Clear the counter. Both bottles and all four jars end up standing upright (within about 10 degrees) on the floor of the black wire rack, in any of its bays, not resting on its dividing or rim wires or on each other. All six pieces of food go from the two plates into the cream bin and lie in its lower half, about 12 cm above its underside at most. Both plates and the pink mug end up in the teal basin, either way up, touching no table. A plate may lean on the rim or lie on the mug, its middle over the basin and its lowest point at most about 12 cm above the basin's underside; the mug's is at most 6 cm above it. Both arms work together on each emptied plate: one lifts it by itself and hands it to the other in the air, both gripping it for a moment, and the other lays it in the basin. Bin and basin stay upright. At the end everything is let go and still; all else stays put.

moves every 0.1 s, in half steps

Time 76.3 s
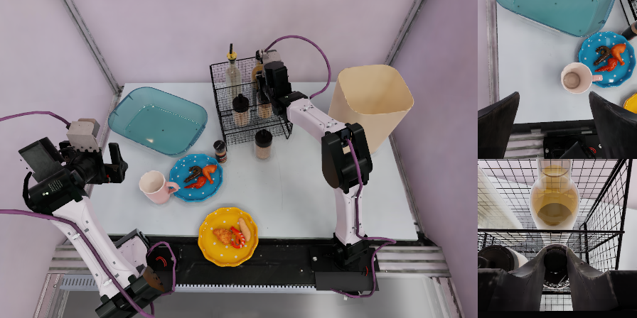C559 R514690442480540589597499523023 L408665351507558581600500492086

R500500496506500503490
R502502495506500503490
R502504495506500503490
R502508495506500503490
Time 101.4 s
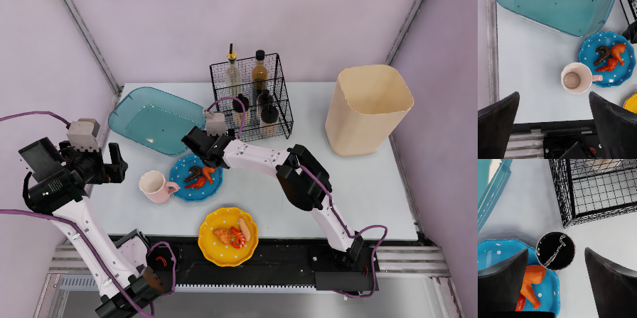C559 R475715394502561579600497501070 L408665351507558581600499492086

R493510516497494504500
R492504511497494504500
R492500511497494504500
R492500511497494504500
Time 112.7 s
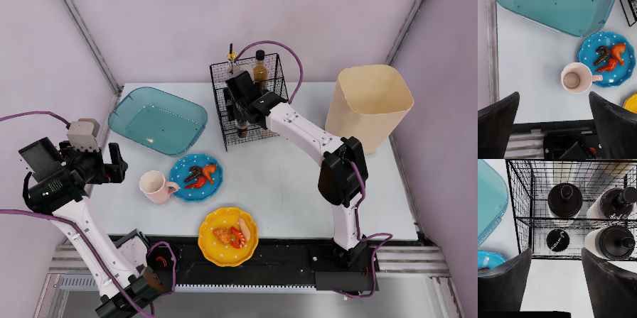C559 R494684412481560578597500524061 L408665351507558581600499492086

R447534420479492487500
R442552432480492488500
R439558443483492489500
R431568454484492491500
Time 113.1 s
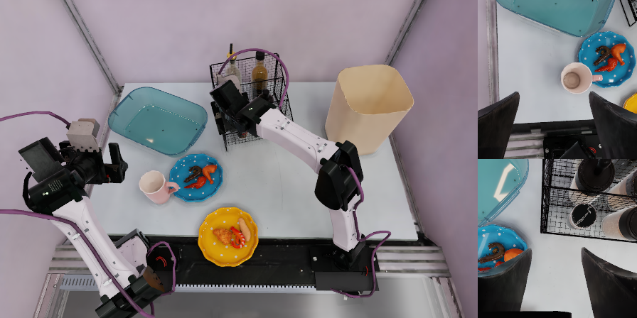C559 R485686398478567571595497533061 L408665351507558581600499492086

R425576459484490491500
R421578464484490491500
R419578465484488493500
R415576467484486495500
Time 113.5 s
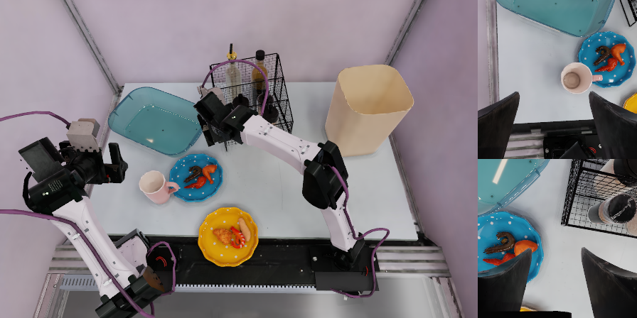C559 R476694393476572565592495539061 L408665351507558581600499492086

R414578465484484495500
R414580468483484498500
R415582467485484497500
R437568473487488498500
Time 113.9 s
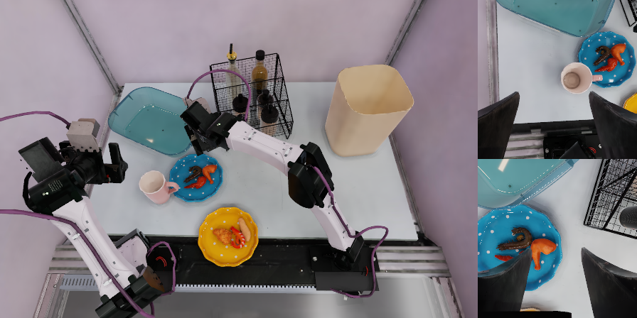C559 R466701389472575560589496546061 L408665351507558581600499492086

R441562476487488498500
R445556478490490499500
R441552480490490499500
R452554479491490496500
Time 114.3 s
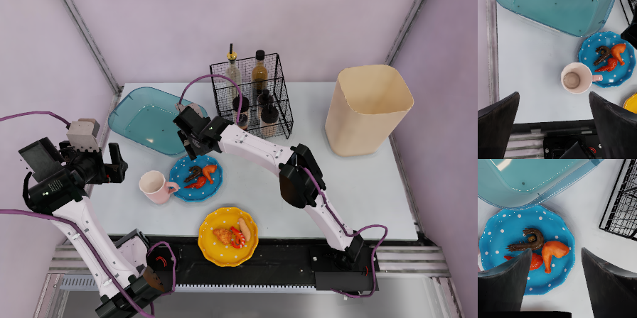C559 R459706387469577556586498551061 L408665351507558581600499492086

R458556478491490496500
R466554480491492496500
R468548483494492497500
R466546484494492497500
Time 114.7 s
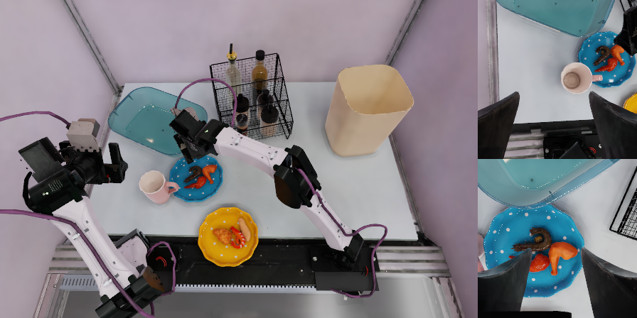C559 R456709386468578553585499553061 L408665351507558581600499492086

R465546483494492497500
R464544484494492497500
R466546484494492497500
R471546484494492494500
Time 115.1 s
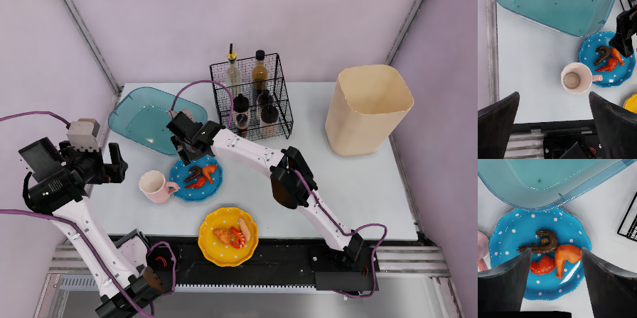C559 R453710385466578552584500555061 L408665351507558581600499492086

R478544485494494494500
R482540487495494496500
R484536488495496496500
R486536487495496496500
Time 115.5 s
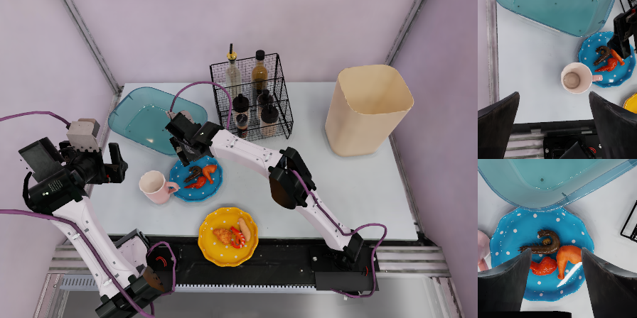C559 R452711384466579551583500556061 L408665351507558581600499492086

R487536489495496496500
R487536489495496496500
R488534491495498496500
R489524492
R494508497
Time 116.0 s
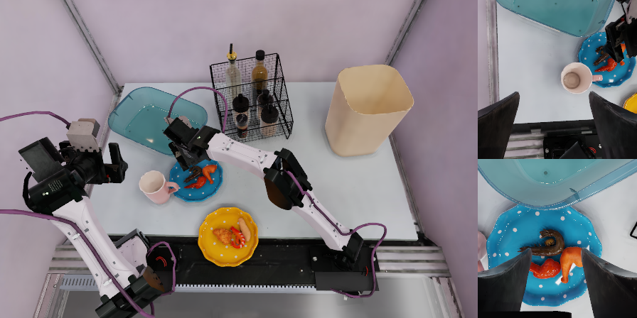C559 R451717383467581549582499557061 L408665351507558581600499492086

R498492501
R501488502
R501490502
R503494501
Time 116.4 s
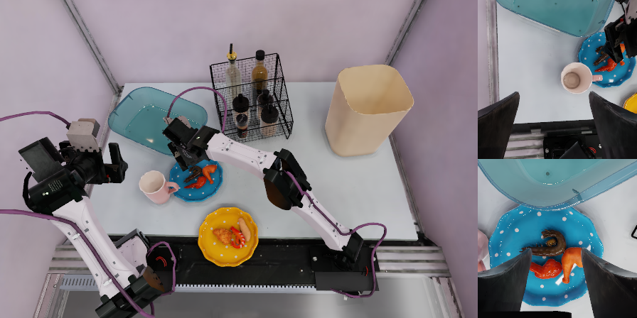C559 R450716383467581549582499557061 L408665351507558581600499492086

R503496501
R504494503
R501494502
R501494502
R501494502
R501494502
R492516507501490502500
R484540509501480502500
R483538507501480502500
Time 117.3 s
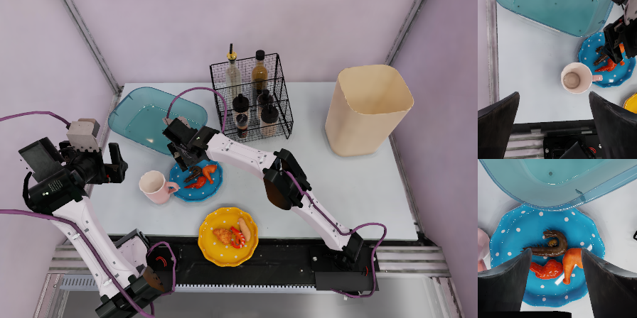C559 R449717382465581547580500560061 L408665351507558581600499492086

R485556506502480499500
R487560509502482499500
R490570510502484499500
R491568509502486499500
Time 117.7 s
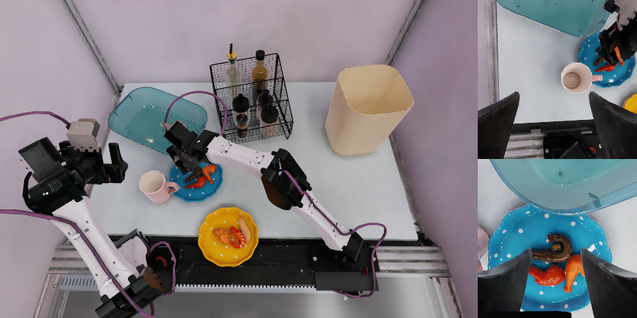C559 R448721382461580545576500565061 L408665351507558581600499492086

R495566512502490499500
R498562513501492497500
R500560512
R501560511
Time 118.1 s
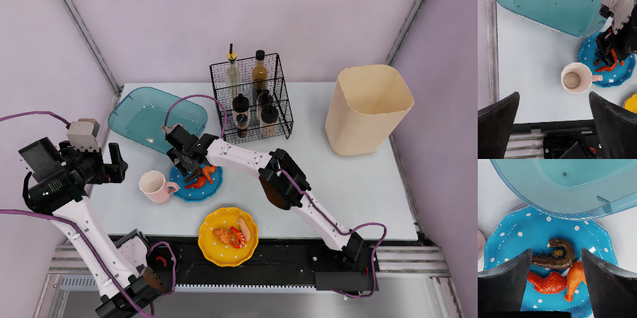C559 R447725382459579545574500567061 L408665351507558581600499492086

R505562509
R508562510
R507560508
R507552508
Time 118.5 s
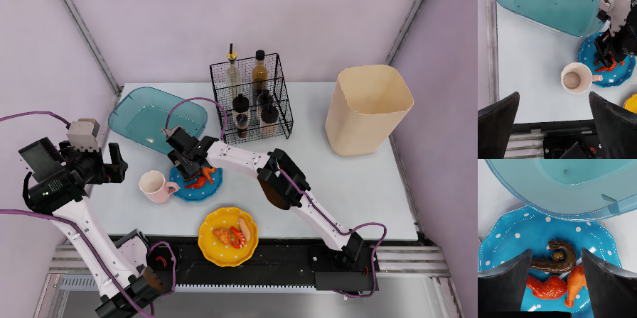C559 R447728382459579545574500567061 L408665351507558581600499492086

R506546511
R507542508
R507542508
R508544510
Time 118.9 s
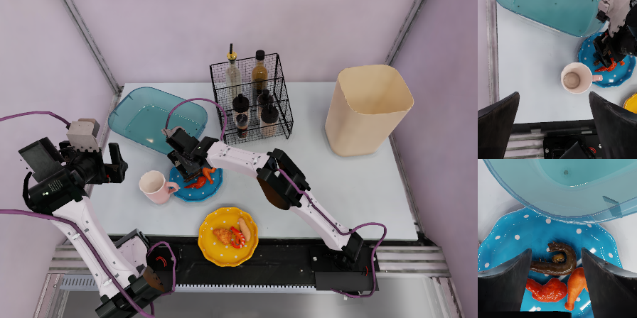C559 R446729383459579545574500568061 L408665351507558581600499492086

R508540507
R507528505498500496460
R504514503499500498460
R505514497497500499460
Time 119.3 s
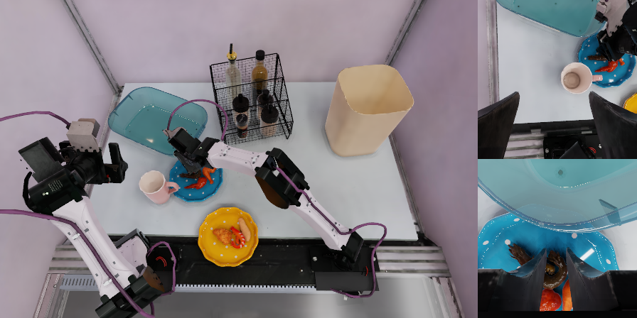C559 R447731385459579545573499568021 L408665351507558581600499492086

R502514492496500497477
R502514487496500497483
R503514485495500496494
R503514485494498497500
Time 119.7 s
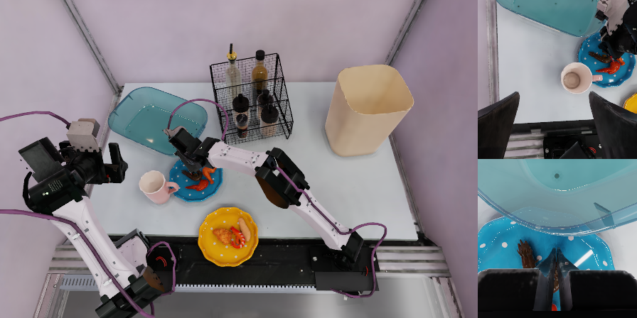C559 R447731386459578547574498568000 L408665351507558581600499492086

R504514486495500496500
R505512488495500496500
R505512488495500496500
R506512490495500496500
R506512490495500496500
R506512490495500496500
R506512490
R506512490
R506512490
R506512490
R506512490
R506512490
R506512490
R506512490
R506512490
R506488490
R506466490
R504436491496500497540
